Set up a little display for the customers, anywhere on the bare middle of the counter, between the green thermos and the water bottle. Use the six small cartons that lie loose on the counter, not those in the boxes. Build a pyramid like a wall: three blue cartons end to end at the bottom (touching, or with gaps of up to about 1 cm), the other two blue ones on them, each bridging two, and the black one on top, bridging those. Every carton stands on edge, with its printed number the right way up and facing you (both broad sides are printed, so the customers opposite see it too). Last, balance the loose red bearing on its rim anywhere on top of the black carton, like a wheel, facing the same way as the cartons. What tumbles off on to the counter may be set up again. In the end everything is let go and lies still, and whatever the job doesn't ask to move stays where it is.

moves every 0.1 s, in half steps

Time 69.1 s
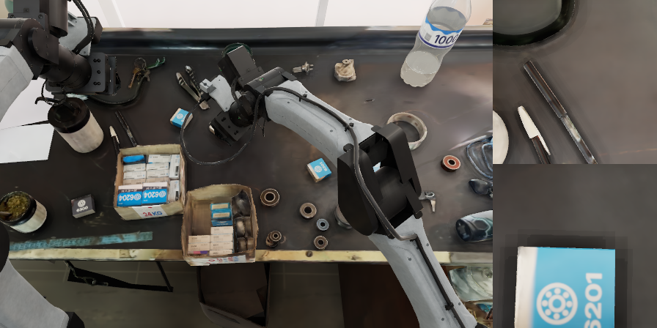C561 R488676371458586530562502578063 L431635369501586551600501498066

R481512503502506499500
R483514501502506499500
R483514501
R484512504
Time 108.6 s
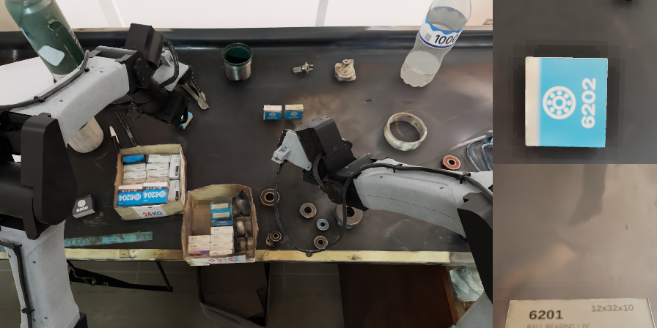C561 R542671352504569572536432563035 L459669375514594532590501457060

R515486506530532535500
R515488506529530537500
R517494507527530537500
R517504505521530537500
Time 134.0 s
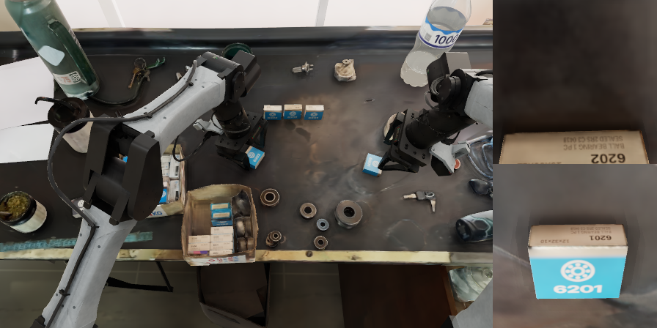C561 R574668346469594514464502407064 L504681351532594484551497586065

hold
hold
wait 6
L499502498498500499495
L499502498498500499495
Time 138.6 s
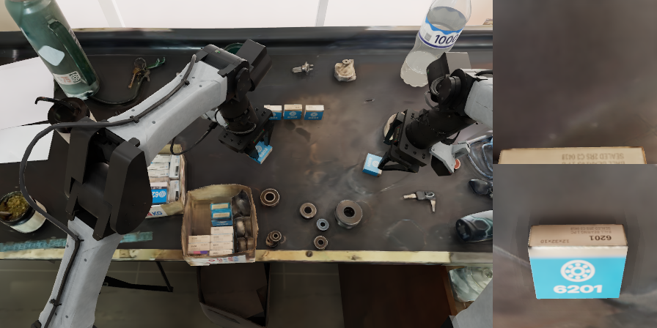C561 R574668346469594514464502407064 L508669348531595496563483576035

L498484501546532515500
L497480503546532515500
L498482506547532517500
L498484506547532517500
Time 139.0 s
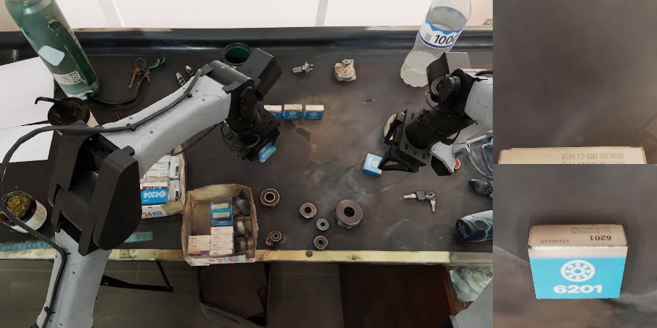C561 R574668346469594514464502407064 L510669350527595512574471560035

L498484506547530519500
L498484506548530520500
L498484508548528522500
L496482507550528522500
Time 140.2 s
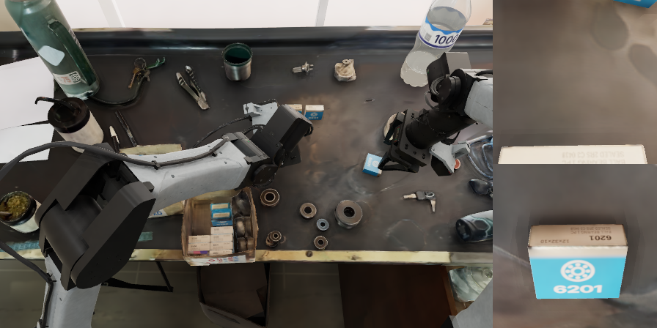C561 R574668346469594514464502407064 L519671356521575563595468506035

L500488508548508536500
L501496511547504538500
L495508517547498540500
L488520522544494543500
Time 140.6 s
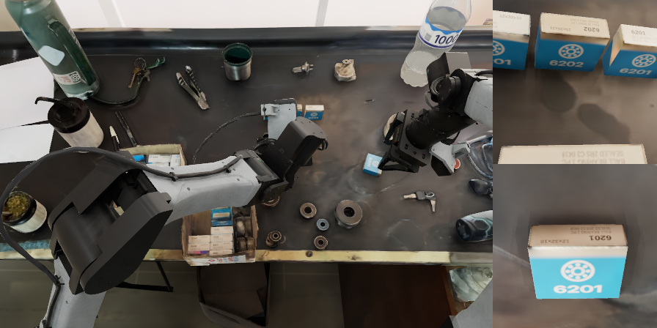C561 R574668346469594514464502407064 L525665360518554582597478493035

L474510528542486543500
L466488534541480540500
L465486530531482531500
L473492522520488524500
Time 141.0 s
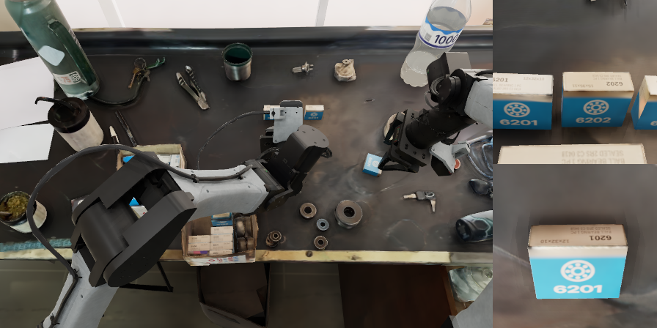C561 R574668346469594514464502407064 L523664365507540592600493495035

L482496520512492516500
L486498521509492511500
L492498523508494508500
L492496521509494507500
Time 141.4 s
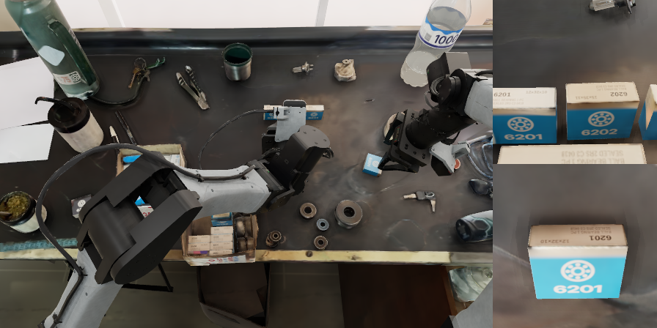C561 R574668346469594514464502407064 L523664367506537593600497495035

L489496518507494504500
L488496513505494504500
L489498509505494504500
L489498509506494502500
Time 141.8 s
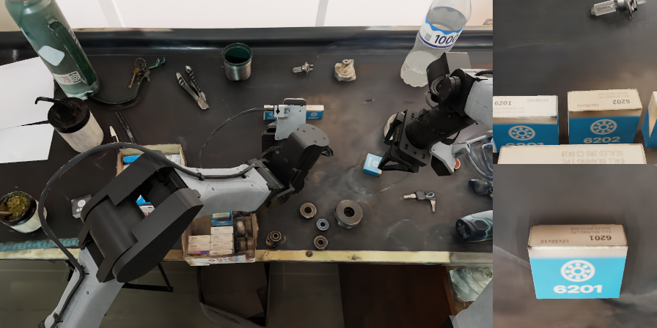C561 R574668346469594514464502407064 L523664368505536593600498495035

L490498507506494502500
L488500507503492503500
L488502505503494503500
L493500504
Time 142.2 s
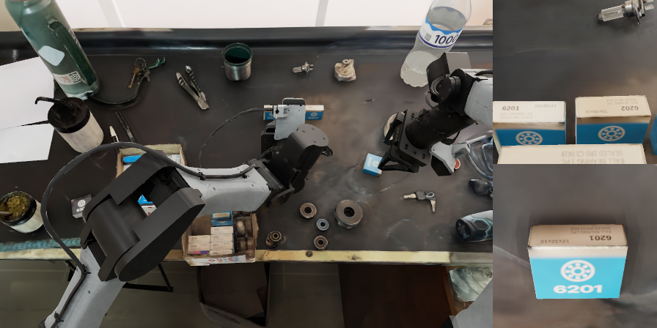C561 R574668346469594514464502407064 L522664368503534594600499497035

L495498503
hold
hold
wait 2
L501502525
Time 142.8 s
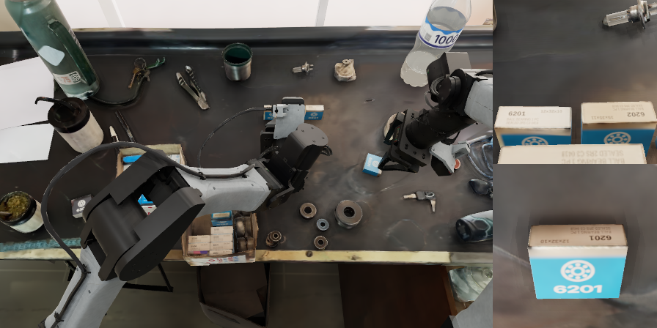C561 R574668346469594514464502407064 L521663369502534594600499498035

L502504546
L502502546
L503502540
L509502534496504501500
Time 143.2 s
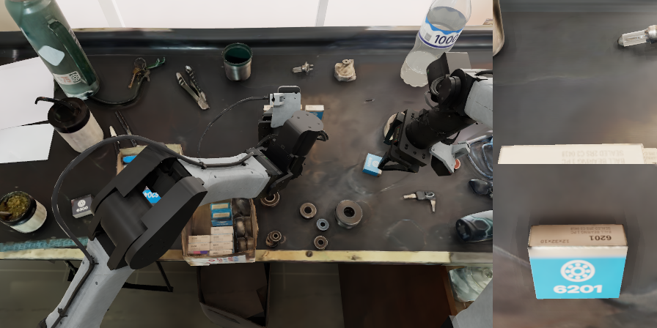C561 R574668346469594514464502407064 L520663377500533595600499501035

L515504529496506501500
L511504526498506499500
L509508521498506501500
L509510519498506501500
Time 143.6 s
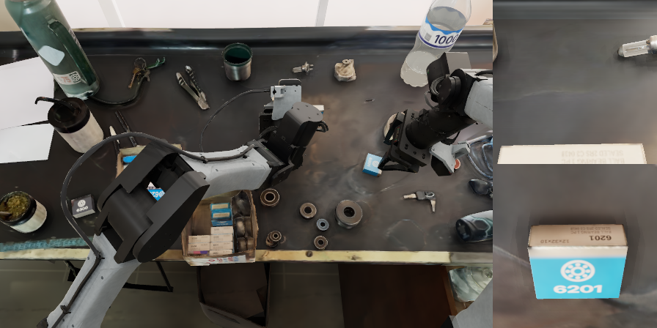C561 R574668346469594514464502407064 L520664381499533595600499501035

L510508517496506499500
L511508513496506499500
L510510509496506499500
L510514507498506499500
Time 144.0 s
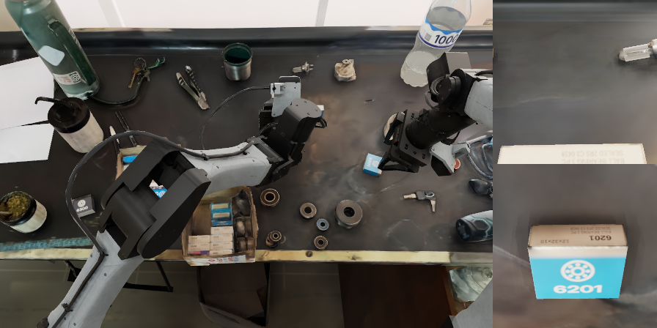C561 R574668346469594514464502407064 L520665384500533594600499500035

L512512503498506501500
L510508503
L510500503
L510496503
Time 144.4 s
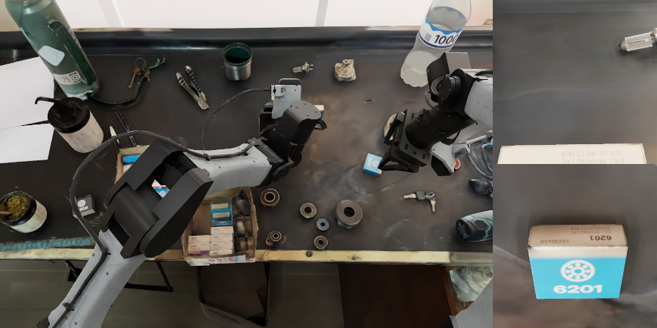C561 R574668346469594514464502407064 L520667384500534594600501500035

L510496503
L510496503
L508498500
L506500500
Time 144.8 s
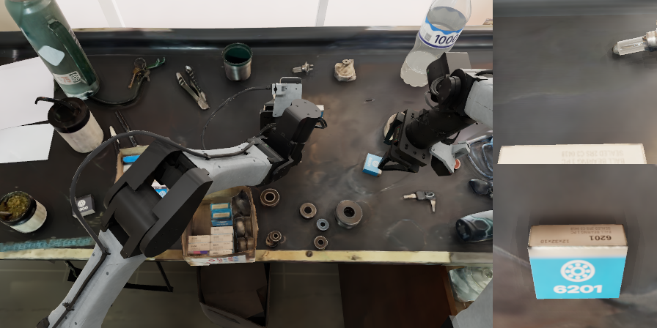C561 R574668346469594514464502407064 L521666384501534594600500499035

hold
hold
hold
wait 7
R492528500 L499504498
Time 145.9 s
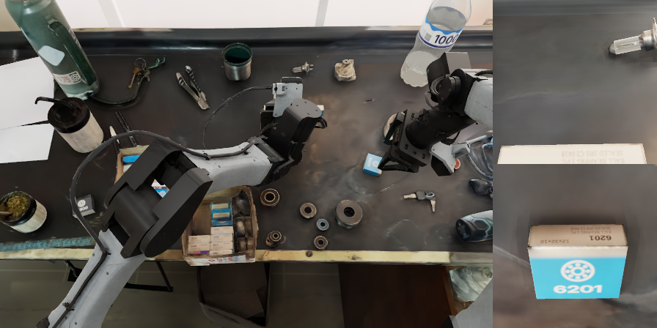C561 R574668346469594514464502407064 L522666384502534594600500498035

R484554500 L499508498
R481570495 L499508498
R478576481490500499500 L499508498
R478556483492498500500 L499506498498500499532
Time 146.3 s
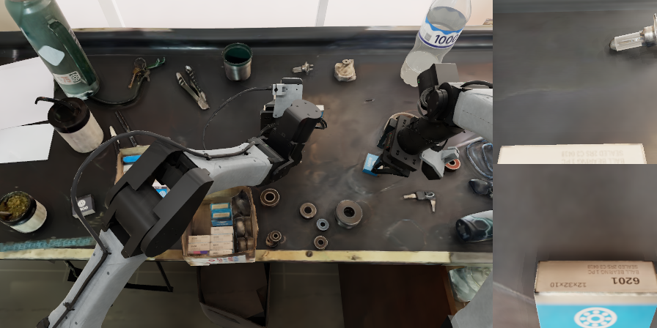C561 R573676348469594516463504407064 L522667384502534594600500498043

R481542486492498500500 L499504498500500500532
R487528488494500500500 L499502498500500500516
R491522489
R491516487 L500484500501500496500
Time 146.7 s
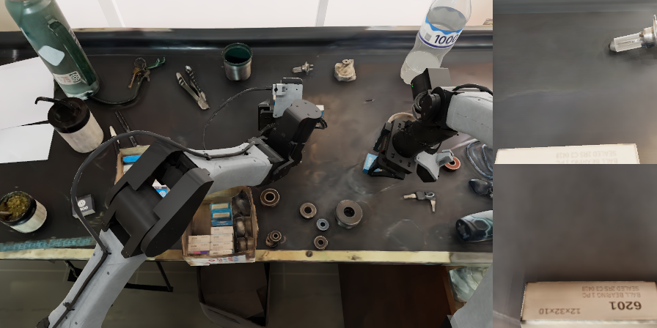C561 R572678348469594515463502407064 L522667384502534594600500498067

R491516487 L504462501504500495500
R491516487 L505438504507500491500
R492516485 L505416504509500490500
R493512488 L505414504509500490500
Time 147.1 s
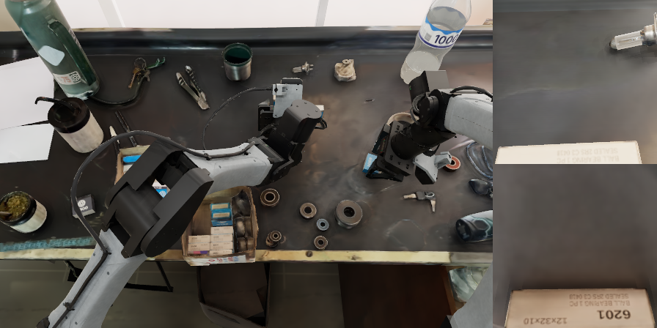C561 R571679347469594514464501407064 L522667384502534594600500498067

R496508493 L507396506510500488500
L507386506511500489500
L507382506512500487500
L505396505511500489500
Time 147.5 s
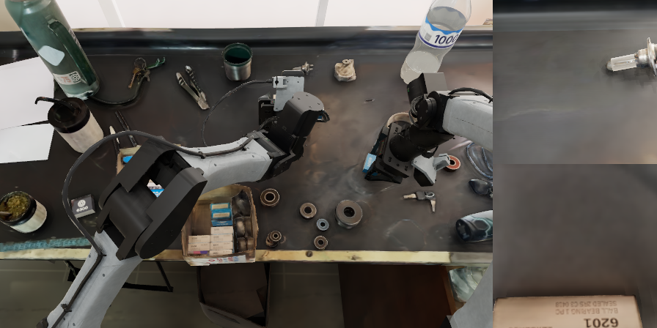C561 R571680346469594513464501407064 L522661384502533594600499498067

L505404504509500490500
L504412501508500492500
L502412501509500490500
L501408502509500490500
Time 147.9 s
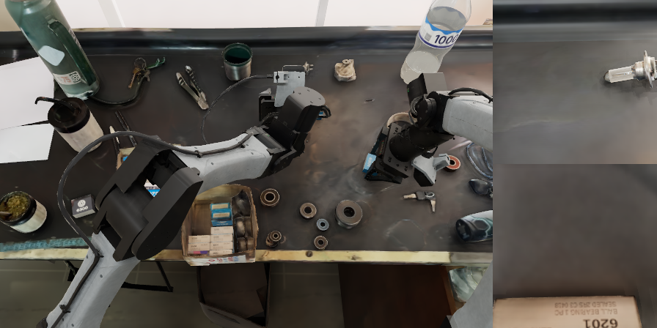C561 R571680346469594513464501407064 L522658385502534594600499498067

L501406502509500490500
L503406503510500488500
L504410501510500488500
L502418501509500490500
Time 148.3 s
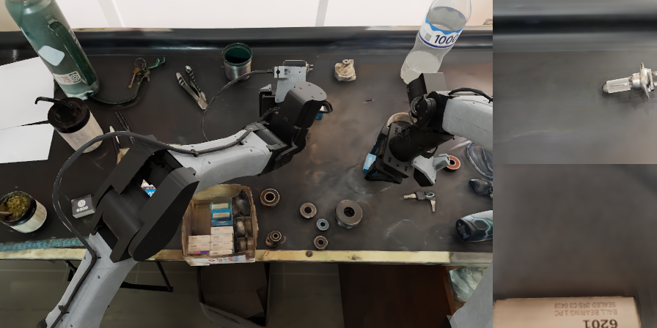C561 R571680346469594513464501407064 L522655385502533594600499498067

L502422501509500490500
L502426501509500490500
L502426501509500490500
L502426501509500490500
L502428501509500490500
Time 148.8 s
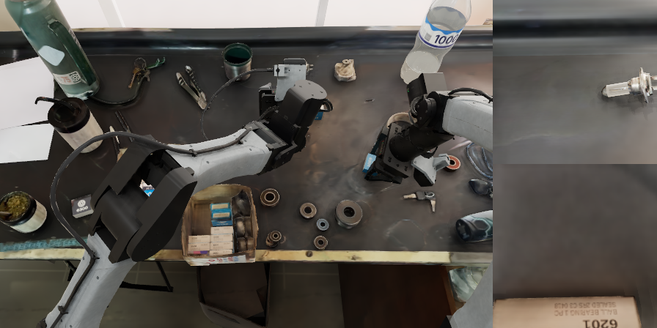C561 R571680346469594513464501407064 L522652385503533595600498498067

L502434501509500490500
L502456501506500493500
L500488500
L500510500
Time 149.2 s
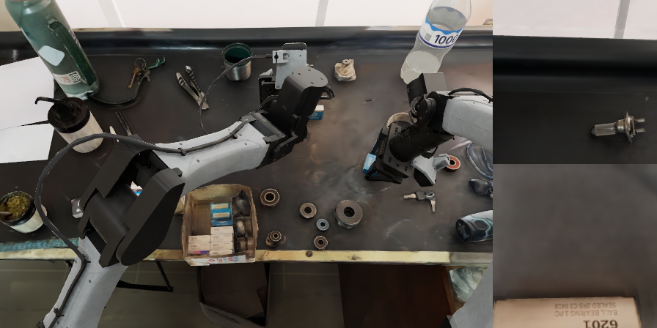C561 R571680346469594513464501407064 L523643385504528596600494498067

L498516499
L498516499
L500516500
L501516498
L500516500
L498514499
L500514500
L500514500
L500514500
L500514500
L500514500
L500512500
L500512500
L500512500
L500512500
R500500500500498500495 L500510500
R500500500500498500495 L500508500
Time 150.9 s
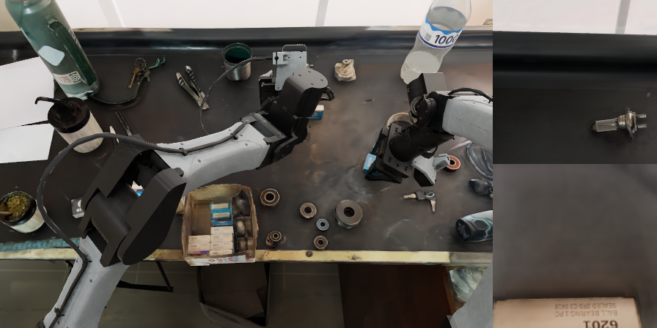C561 R571680346469594513464501407062 L523644385504529596600494498067

R502500501500500500493
R500500500500500500493
R500498500500500500493
R502498501500500500493
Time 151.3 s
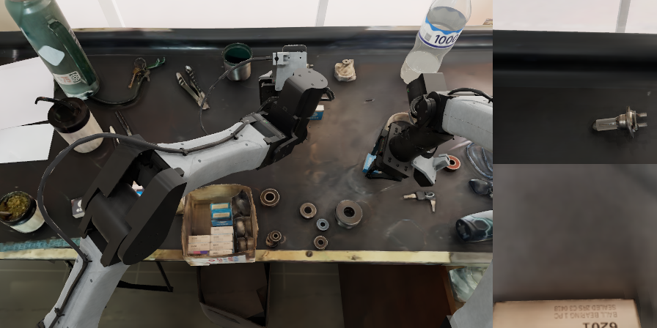C561 R571680346469594513464501407052 L523645385504529596600494498067

R500498500500500500493
R500500500500500500493
R500500500500500500493
R500498500500500500493
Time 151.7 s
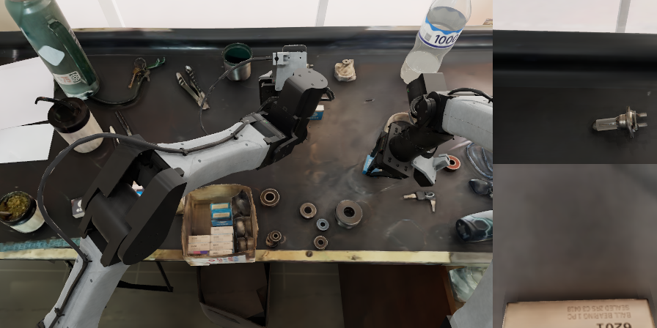C561 R571680346469594513464501407040 L523645385504529596600494498067

R500498500500500500493
R500498500500500500493
R500498500500500500493
R502498501500500500493
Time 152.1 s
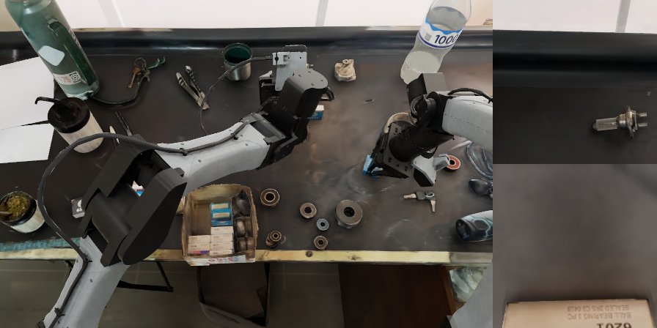C561 R571680346469594513464501407036 L523645385504529596600494498067

R499498502500500500495
R501486513506500500495 L490472497503498497500
R502472523511500499506 L480444497506498493500
R500472521511500499500 L480440497506498493500
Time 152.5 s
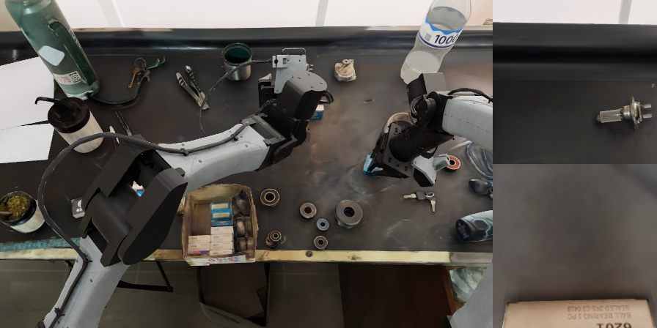C561 R571680346469594513464501407036 L522647385503530595600496498067

R500450537519500499500 L455424490505496495500
R500428552527500499500 L432408483504494495500
R501410565534500499500 L419400479503492497500
R488410536525494499500 L415400478503494497500
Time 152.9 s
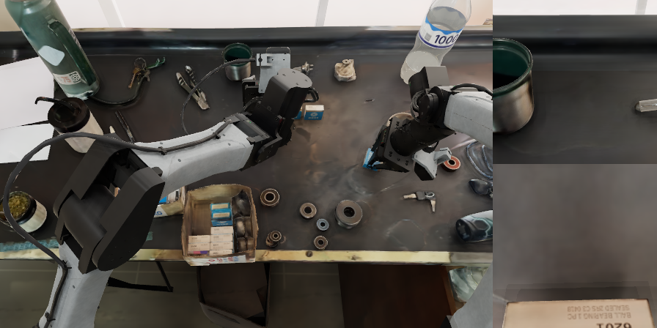C561 R571677349469594517464505407036 L512644382499534594600499501067

R476414504515490498500 L416414472501498498500
R468426481507486498500 L419430469496500499500
R472438490514480494500 L421436470494502500500
R480448505522476489500 L421436470494502500500
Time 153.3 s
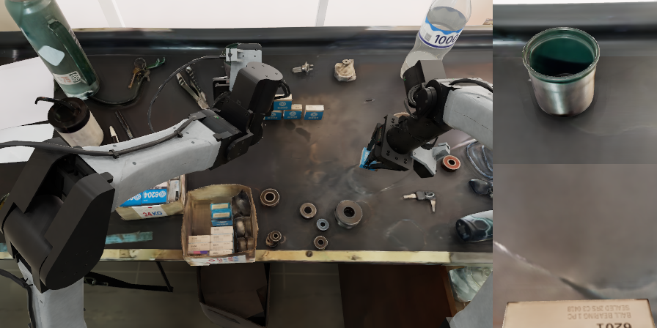C561 R566671345470594514471505404036 L498641377496541591600503503067

R487456509525474486500 L425434471496502499500
R490464507527472485500 L425436471496502499500
R490470507528470483500 L423442470494502500500
R491474504525472484500 L427448471494502500500
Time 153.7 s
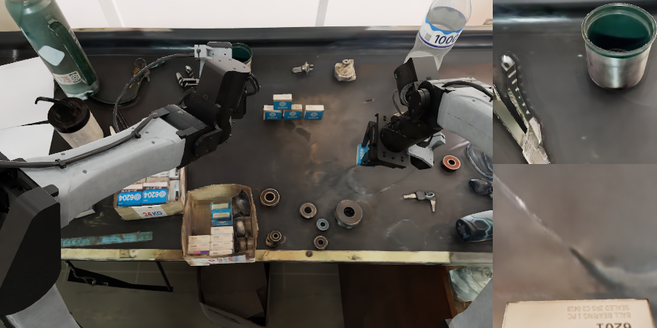C561 R564669346474595519486516402036 L484639372493548587600507504067

R491478504526472482500 L427452471494502500500
R490480506528472483500 L426456467491502502500
R493478504525474484500 L431458470491502502500
R493478504526472482500 L431460470490502499500
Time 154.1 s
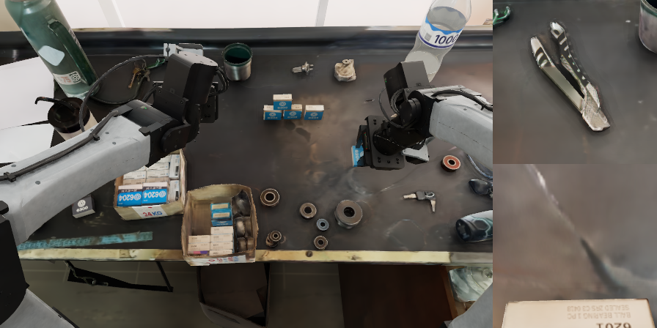C561 R562669346478594525502526403036 L472638367490557582599511505067

R492476506528472483500 L430464468490500499500
R490476506526474482500 L436468470490500499500
R490476506526474482500 L436468468490500499500
R490478507528472481500 L433472465488498499500
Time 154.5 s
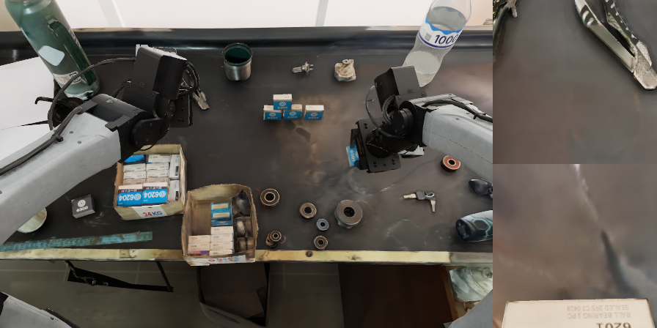C561 R559670347482593532518535408036 L460640362487566574599513506067

R492478508526474482500 L440472469490498499500
R492478506526474480500 L440474469490496497500
R492478508527472478500 L437480466488496497500
R494476507524476482500 L444478470491496495500
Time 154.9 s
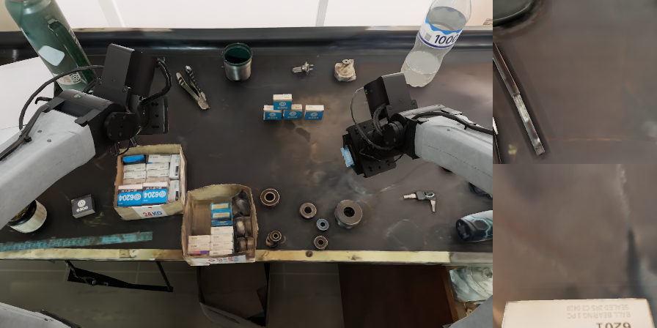C561 R557670347485591538534541415036 L448642357483575564598515509067

R492476508526474480500 L443480467489496495500
R490476512529472479500 L442488461485496496500
R492476508524476482500 L455484469491498495500
R492476508527476478500 L457486469491496495500
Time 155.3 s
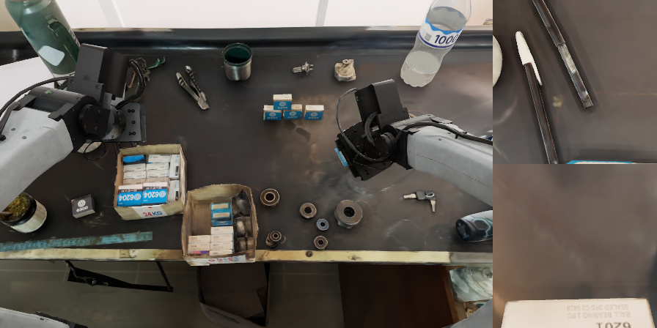C561 R555671349487588545549545425036 L438645351480583553598516512067

R489476509532472476500 L453494460487496494500
R492474506524478480500 L463490469491496495500
R492476506525478478500 L465492469491496493500
R490476514530476475500 L463498463488496492500
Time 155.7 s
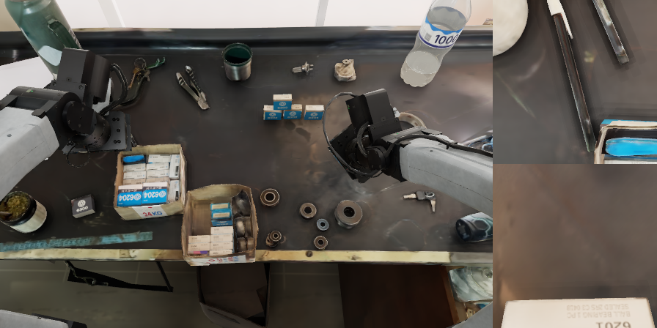C561 R552671350489584553562547438036 L431649345480589542598516515067

R484478512533470472500 L455506454484492491500
R485480510532470467500 L457510453482492491500
R485480510532470465500 L467512455482494489500
R484480512533470464500 L473516457485496487500
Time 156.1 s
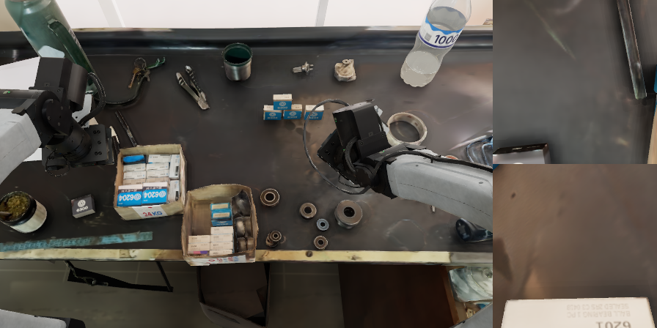C561 R547671351491576564578546457036 L423654336481594527597514520067

R484482512534472462500 L476522458483496487500
R486488513532474461500 L478526459483496487500
R487494511530476459500 L483526464485494486500
R485504510529476456500 L485530463483496485500
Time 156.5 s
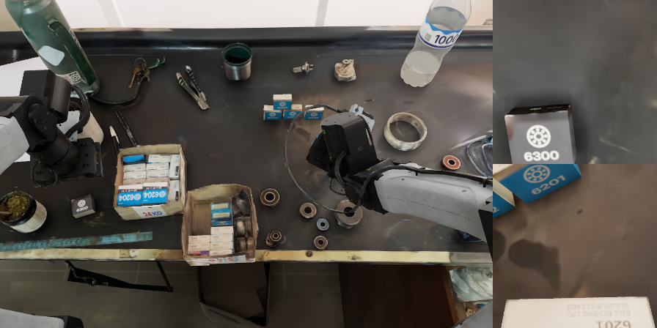C561 R542669354491564576590538478036 L418659329486598516597511524067

R485510510527478454500 L489530466483496485500
R484510512526480453500 L488526468486496484500
R488502522527486454500 L491522473488496484500
R490492528531488455500 L492520477490496485500
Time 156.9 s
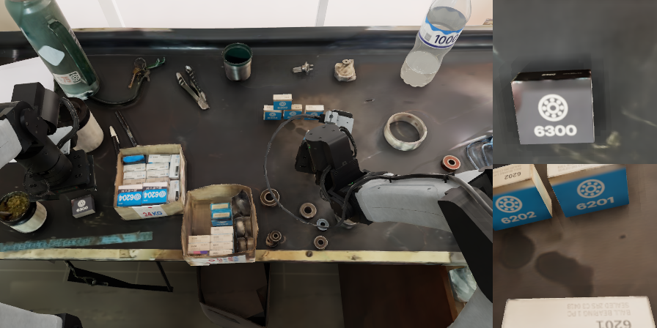C561 R537670357493552585597522494036 L415665324492600505596506528067

R500480531532494461500 L497514482493498488500
R506474529528498466500 L500510485494498490500
R509470525522502473500 L501504490498498491500
R508472523519502478500 L500502492500500494500
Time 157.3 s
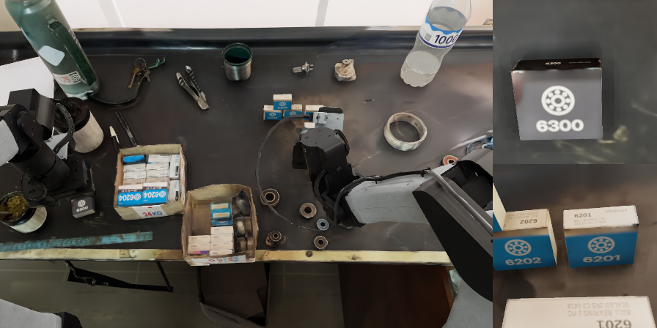C561 R537667362498541591600507499036 L415668322497600502595503530067

R504476524514502485500 L500500494500500494500
R499478527513502491500 L500500494
R498478529511502497500 L499498496
R495470534515502500500 L499498496499500496500
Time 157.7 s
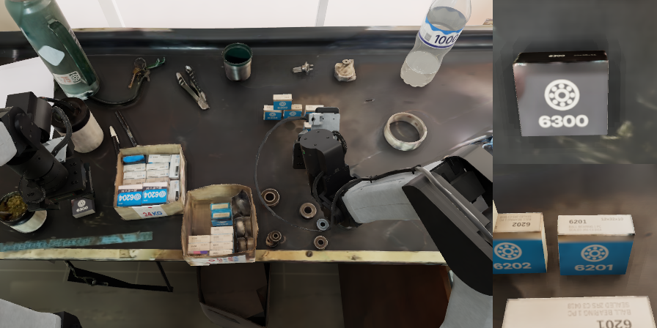C561 R538668363500539592600500500036 L414669321498600501595501531067

R496466536514502502500 L499498496
R499468535512502501500
R500470529512502503500 L501496498
R499470525511502505500 L501496498
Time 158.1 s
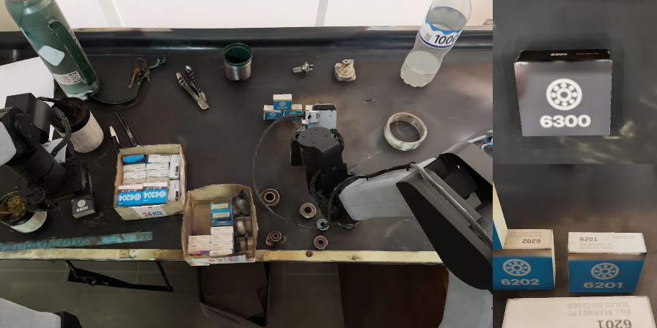C561 R537668365500536593600499501036 L414669320499600500595501531067

R502472521509502505500 L501494498
R500472521509502505500 L500492500
R500472521509502505500 L500492500
R500472521509502505500 L499492502
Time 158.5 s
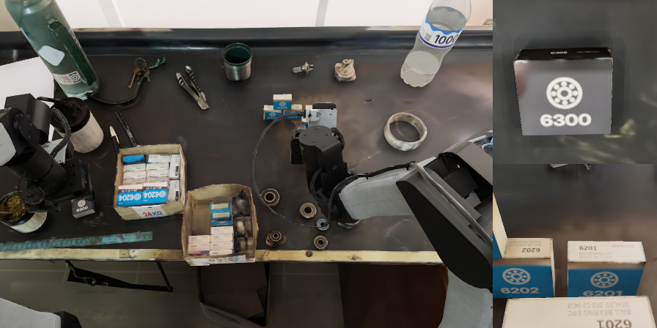C561 R537666366500535594600499501036 L414669320500600500595501531067

R500478516507502504500 L499494502
R500488508 L501494502
R499494504 L499494502
L499494502
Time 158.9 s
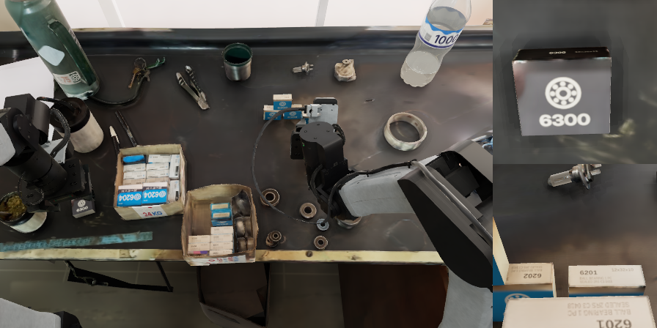C561 R537664368500533595600501500036 L414669320500600500595500531067

L499494502
L499494502
L499494502
hold
hold
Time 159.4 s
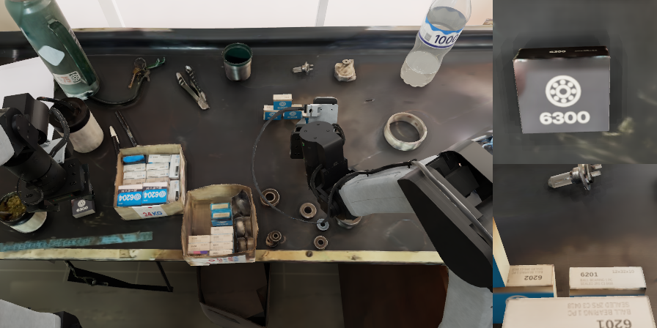C561 R537664368500532595600501500036 L414669320500600500595500531067

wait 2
R499500525
R498500543
R499502541
R497508532
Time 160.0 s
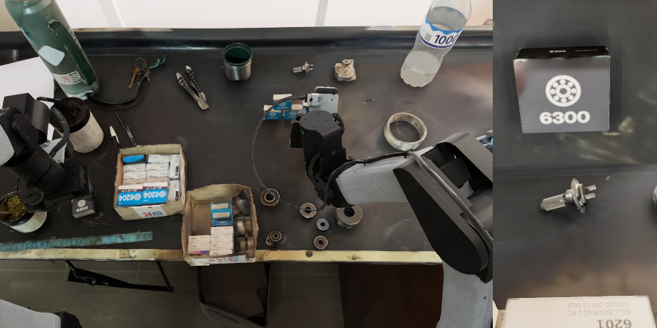C561 R537663374502530595600502498036 L414669320500600500595500531067

R492510529494496498500
R490510528496496499500
R490508522
R489512516496494499500
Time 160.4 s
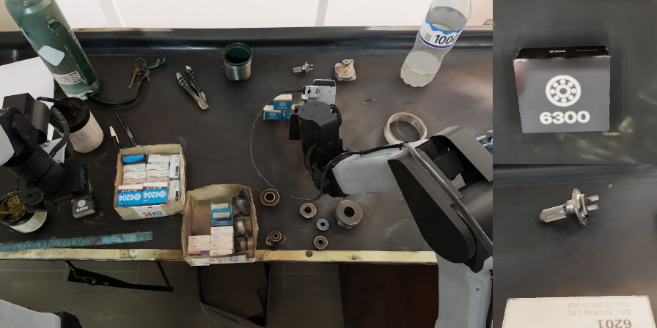C561 R537663379502531595600501497036 L414669320500600500595500531067

R490514514496494499500
R490516514496494499500
R490516507496496499500
R488518505496496499500
